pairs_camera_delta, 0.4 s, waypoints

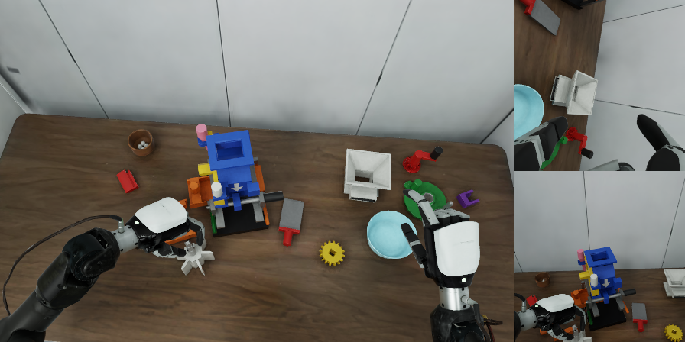R 283 80 801, -32 -45 83, -11 -86 -51, 70, tips -13 111 183, -9 201 178, -16 123 108, -30 128 112, -51 130 118. L -146 169 921, 33 72 61, 83 -53 17, 29, tips 46 138 168, 44 184 164, 39 129 100, 54 131 101, 76 130 103. Camera 1005, 0 -44 -90

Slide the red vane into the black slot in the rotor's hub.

R: position x=+0 y=+0 z=+0 rotation rx=+0.6 ry=+0.0 rz=-0.4 grip=+6 thumb thumb_x=+1 thumb_y=+2 thumb_z=+0 index index_x=+0 index_y=+0 index_z=+0 middle middle_x=+0 middle_y=+0 middle_z=+0 | L: position x=-3 y=-6 z=-5 rotation rx=-0.2 ry=-0.2 rz=+0.2 grip=+7 thumb thumb_x=+0 thumb_y=+0 thumb_z=+0 index index_x=+0 index_y=-1 index_z=+0
